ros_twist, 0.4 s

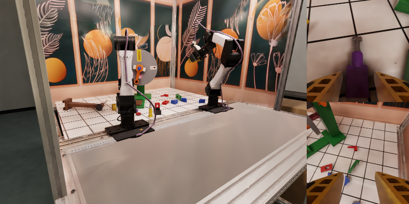R 223 -323 293, 76 19 -62, 24 -97 0, 46. L 364 165 17, 69 -12 -71, -17 -99 1, 45. Camera -667 608 328, 80 -54 -26, -55 -83 0

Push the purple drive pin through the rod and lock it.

right_twist: {linear: {x: 0.000, y: 0.000, z: 0.000}, angular: {x: 0.00, y: 0.00, z: 0.00}}
right_gripper: {position: 0.046}
left_twist: {linear: {x: 0.001, y: -0.001, z: -0.001}, angular: {x: 0.00, y: 0.00, z: 0.00}}
left_gripper: {position: 0.019}
